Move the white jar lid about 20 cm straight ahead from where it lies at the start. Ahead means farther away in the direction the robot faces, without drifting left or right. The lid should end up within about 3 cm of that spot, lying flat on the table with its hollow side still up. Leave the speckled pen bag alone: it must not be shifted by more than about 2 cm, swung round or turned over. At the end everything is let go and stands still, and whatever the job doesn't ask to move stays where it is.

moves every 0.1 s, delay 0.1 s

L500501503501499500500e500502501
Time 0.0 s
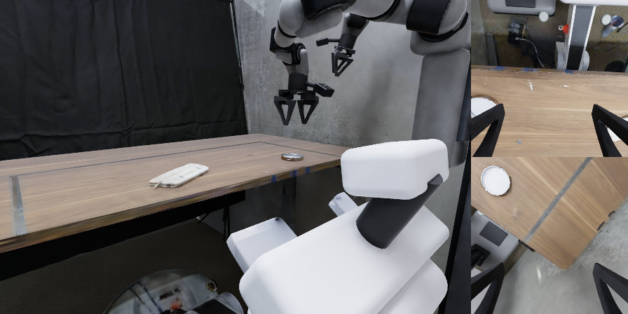C512 R600483540479595524519480596089e681413509 L549525467499600499426498433089e542460384

R501502499 L500505512503497498500e499509506
R501502499 L499511524504495497500e497517513
R501502499 L503518536506494495500e496525522
R501501499 L508519548507495496500e495528530
R501502499 L516523554506497496500e496527539
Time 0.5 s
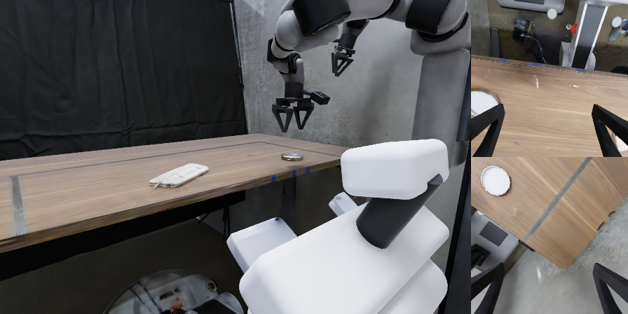C512 R600483540479595524519480596089e681413509 L549533477503600503433504426089e541467392

L526526556505500498500e497524546
L532525556504503501500e500519551
L536524553503506503500e502513553
L535521546502508505500e505508551
L531516538502509507500e506503545
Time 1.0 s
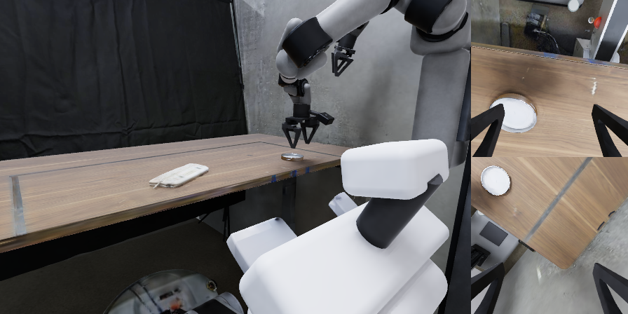C512 R600483540479595524519480596089e681413509 L563549499501600504429503430089e542476412

L524511530502508507500e506500535
L515505520502505505500e504498522
L506500511502502502500e502498510
L501498505
L499500502
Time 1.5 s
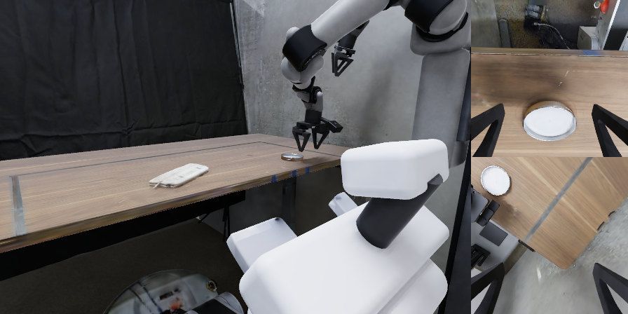C512 R600483540479595524519480596089e681413509 L570552507494600505424499435089e544477424

hold
hold
hold
hold
L499505501500500500460
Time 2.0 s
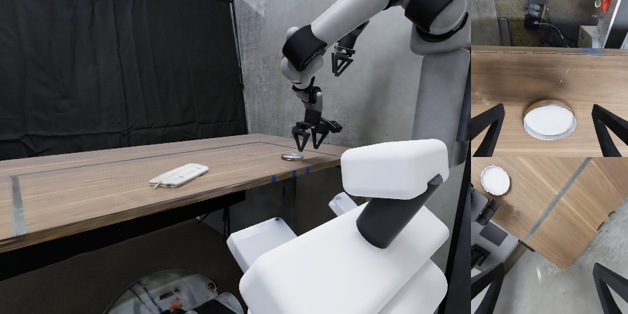C512 R600483540479595524519480596089e681413509 L570552507494600506424499435089e544477424

L499510501500500500460
L499514502500500500466
L502514502500501499487
L501514502
L500513503
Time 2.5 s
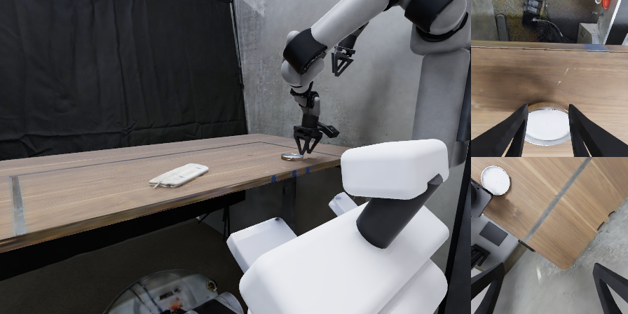C512 R600483540479595524519480596089e681413509 L568556508493600506424499435041e544478425

L498511506
L497508509
L494503512
L493499513
L496498510
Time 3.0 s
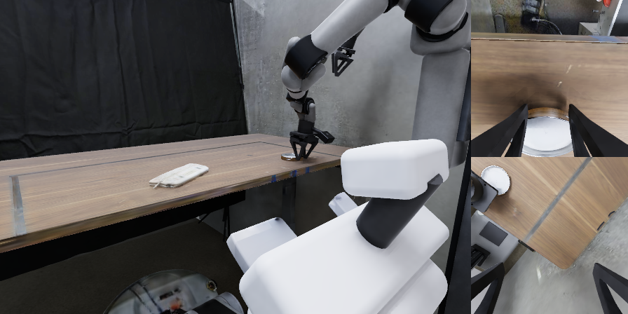C512 R600483540479595524519480596089e681413509 L565561511494600505424499435041e546481429

L495499511
L493498513
L492497514502500501500
L493497514
L494498513
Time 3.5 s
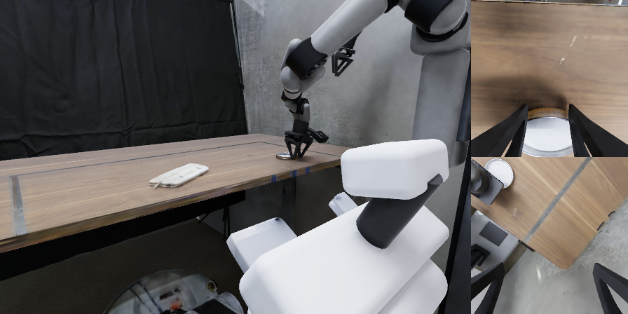C512 R600483540479595524519480596089e681413509 L561562516493600506424499435041e547481433

L492498513
L492497514502501501500
L493497514
L494498513
L493498513502501500500
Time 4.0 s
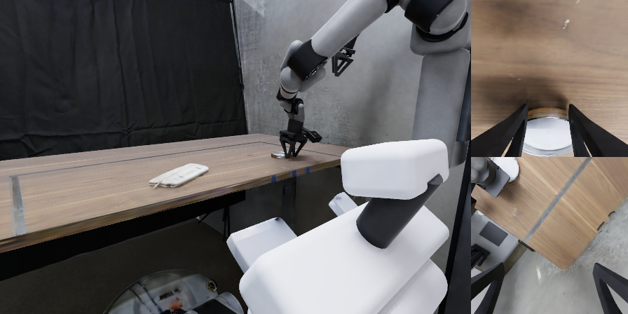C512 R600483540479595524519480596089e681413509 L556562522492599507424499435041e549482437

L493497514503501501500
L493497513
L493498513502500501500
L493498514
L493498513502501501500
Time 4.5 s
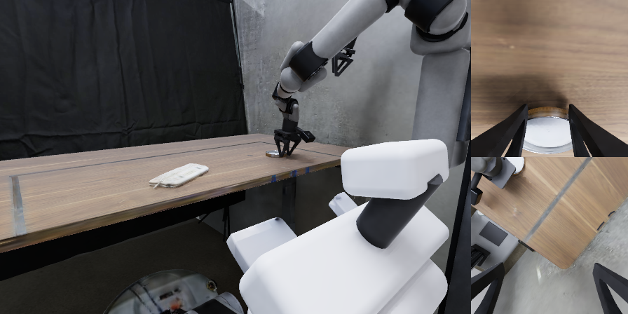C512 R600483540479595524519480596089e681413509 L552562527490599510424499435041e551481442

L493497513
L493497514502501501500
L493497514503500501500
L494497513503500501500
L493498513502501501500
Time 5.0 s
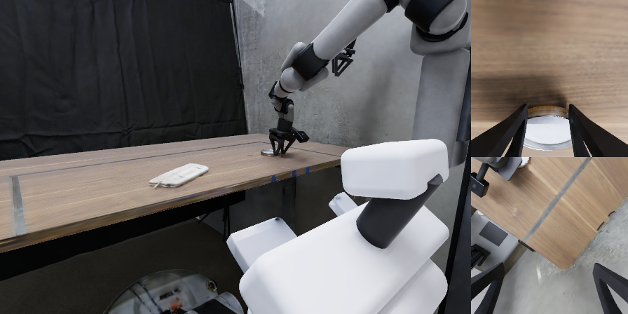C512 R600483540479595524519480596089e681413509 L547561533487598514424499435041e553481447

L493498513502501501500
L495497514503501501500
L495497514503501501500
L494498512502500501500
L494498512502500502500
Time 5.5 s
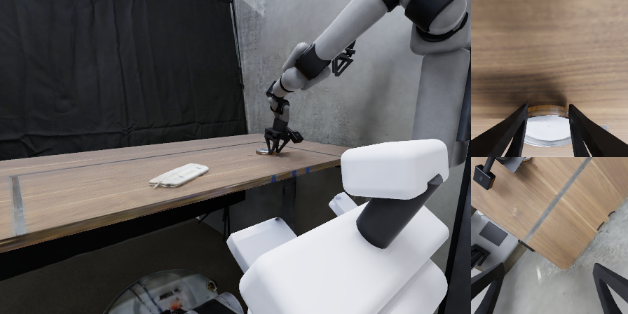C512 R600483540479595524519480596089e681413509 L542561538484597517424499435041e556480451

L495498512503501502500
L496498512
L496498509502500500500
L498497508502500501500
L499498509
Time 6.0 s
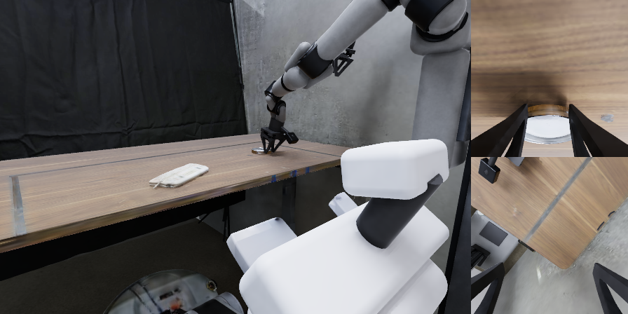C512 R600483540479595524519480596089e681413509 L539561542481596520424499435041e559479456

L497499509502500501500
L497498508
L499497508
L499497507502500500500
L502498505
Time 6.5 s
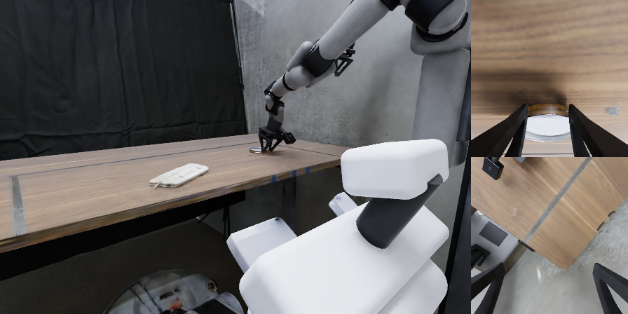C512 R600483540479595524519480596089e681413509 L536561545479595522424499435041e561478459

L500499504
L498499505501500501500
L500499506
L500499507502500500500
L499498506
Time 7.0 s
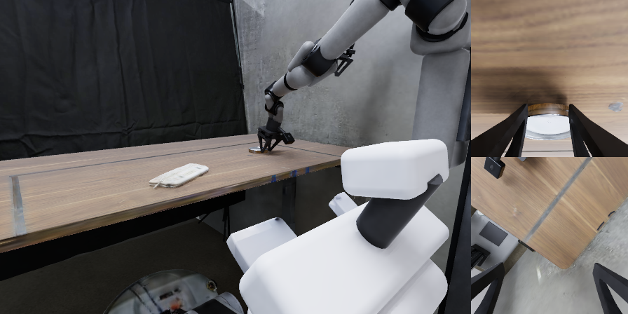C512 R600483540479595524519480596089e681413509 L535561547478595524424499435041e562477461

L499499506502500500500
L500499505
L500499505
L499499505501500500500
L500499505501500501500
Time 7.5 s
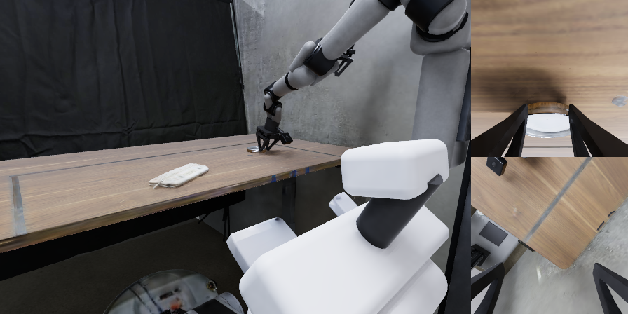C512 R600483540479595524519480596089e681413509 L533561549477594525424499435041e564476463

L504499505
L503500503
L502500501
hold
hold
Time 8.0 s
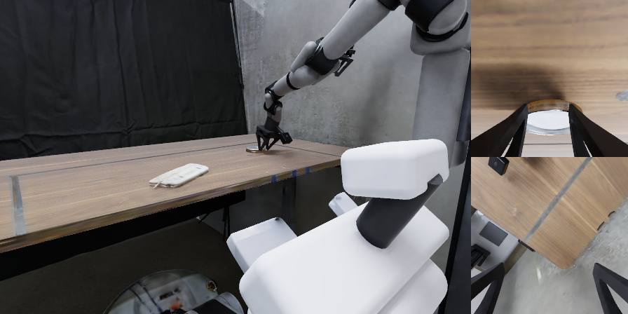C512 R600483540479595524519480596089e681413509 L534560550477594526424499436041e565476464

hold
hold
hold
hold
hold
hold
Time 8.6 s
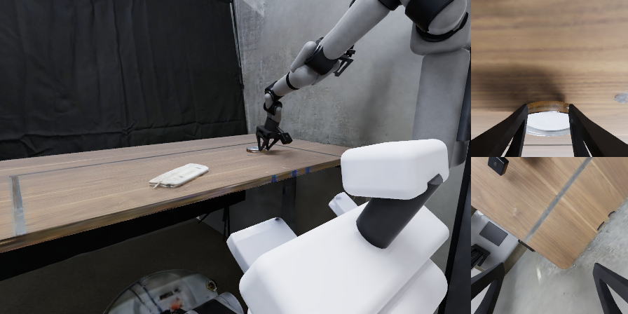C512 R600483540479595524519480596089e681413509 L533560549477594526424499435041e564476463

hold
L504492497501500500540
L508485492500500500540
L507473481500500501535
L504462477501499502516
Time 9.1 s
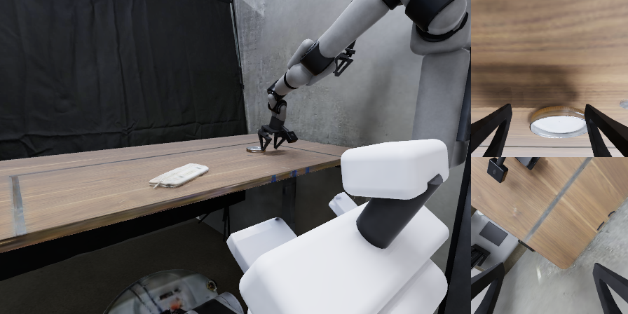C512 R600483540479595524519480596089e681413509 L539555547478594527424501435083e559476456

L507465475500500501506
L506470478
L502483487
L499493496
L498500499
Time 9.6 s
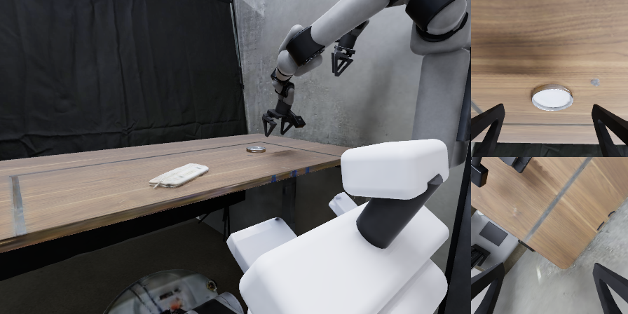C512 R600483540479595524519480596089e681413509 L543543540478593528423501436089e548472443

hold
L498501499
hold
hold
hold
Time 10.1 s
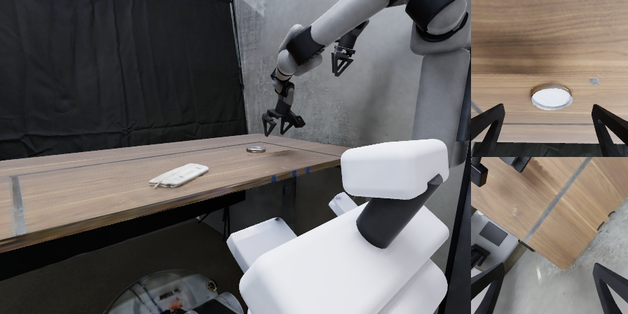C512 R600483540479595524519480596089e681413509 L543543540478594527423500436089e548472443

hold
hold
hold
hold
hold
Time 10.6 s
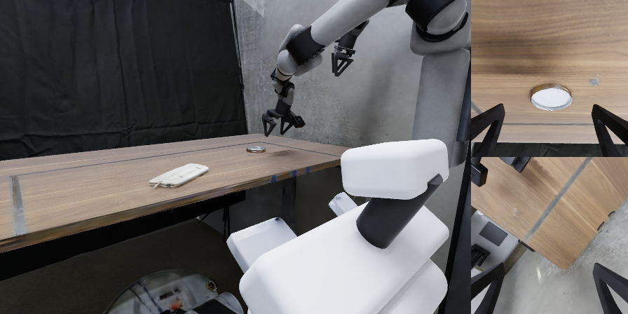C512 R600483540479595524519480596089e681413509 L543543540478594527423500436089e548472443

hold
hold
hold
hold
hold
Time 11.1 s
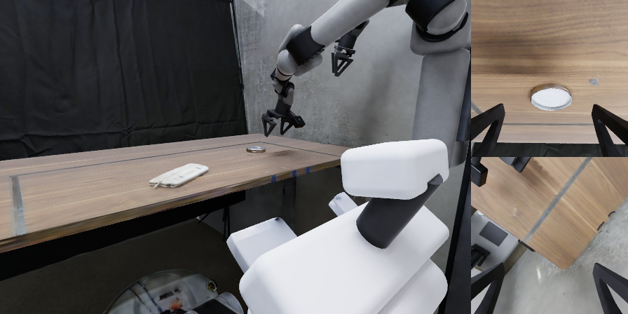C512 R600483540479595524519480596089e681413509 L543543540477594527423500436089e548472443

done
